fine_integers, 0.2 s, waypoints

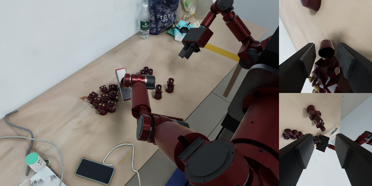R 398 -196 183, 7 84 -54, -73 41 55, 37. L 593 61 38, 46 -36 -81, -67 46 -58, 38. Camera 77 584 895, 38 -50 -78, -79 -61 0
39834,-19557,18309,-9223,22509,11817,3694,59293,6084,3768,-12782,24625,-8064,3814

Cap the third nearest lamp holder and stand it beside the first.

39824,-19555,18293,-9227,22498,11830,3480,59474,5862,3442,-12767,24633,-8061,3645
